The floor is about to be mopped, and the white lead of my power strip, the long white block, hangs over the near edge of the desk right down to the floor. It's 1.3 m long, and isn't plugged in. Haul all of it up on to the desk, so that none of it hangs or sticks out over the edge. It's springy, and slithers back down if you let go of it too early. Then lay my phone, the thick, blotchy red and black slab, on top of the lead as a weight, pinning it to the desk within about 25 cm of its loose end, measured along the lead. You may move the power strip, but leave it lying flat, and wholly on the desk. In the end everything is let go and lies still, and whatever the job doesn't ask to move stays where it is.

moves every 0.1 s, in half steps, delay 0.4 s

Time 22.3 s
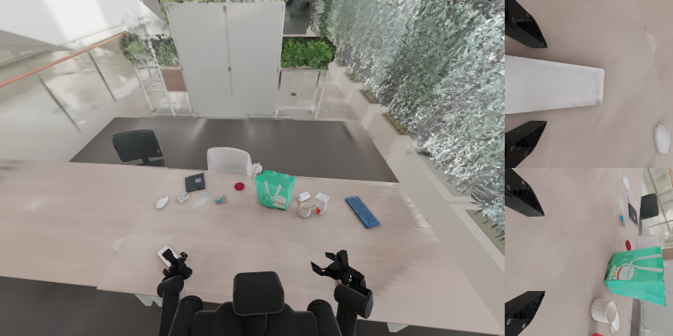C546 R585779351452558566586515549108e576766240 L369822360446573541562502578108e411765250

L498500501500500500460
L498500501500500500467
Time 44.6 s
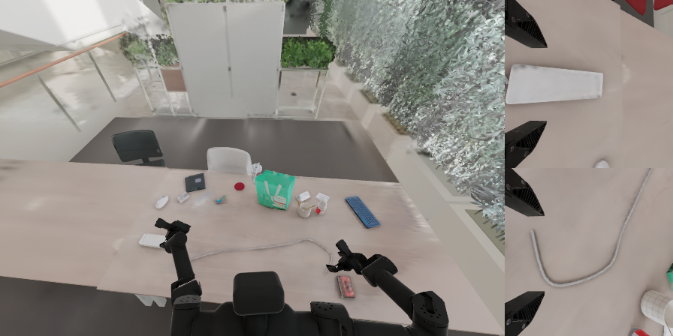C546 R615802351471588539582502557108e629687262 L350803391433574508513502599108e422760304

R538504401496544500500 Le490500494
R534502419496538500500 L497498499
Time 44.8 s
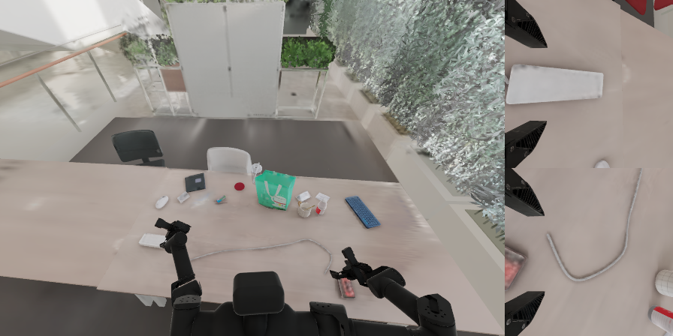C546 R620803341479588542591502542108e627679258 L350803391433574508514502599108e422760304

R526500434497532499500
R519498454499524498500
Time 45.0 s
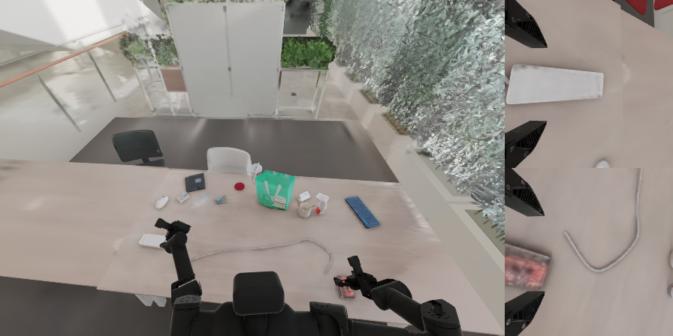C546 R625803330488589543597501525108e625673255 L351803391433574508514501599108e421760304

R514500466500518500500
R506498486500508500500
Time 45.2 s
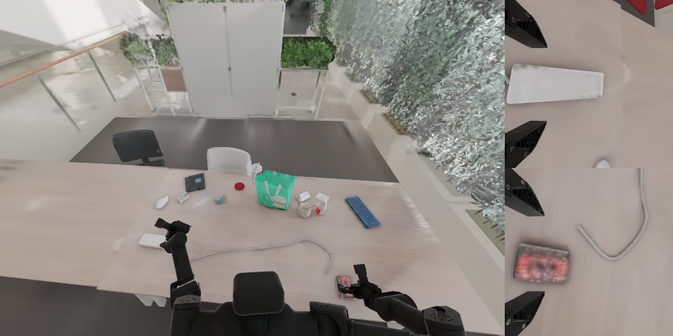C546 R629804320495590543600501510108e623670252 L350803391433574508514501599108e421760304

R502498495
hold
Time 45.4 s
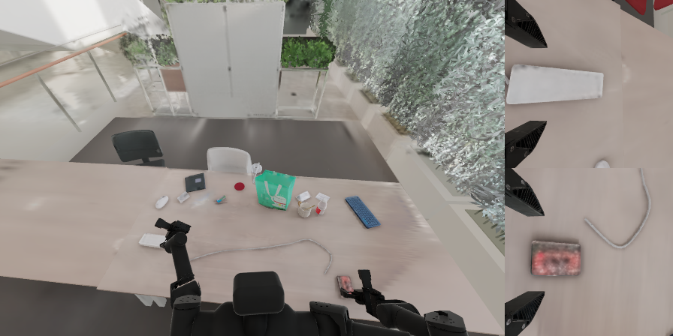C546 R632804314500590543600501499108e622668250 L350803390433574508514502599108e421760304

hold
hold
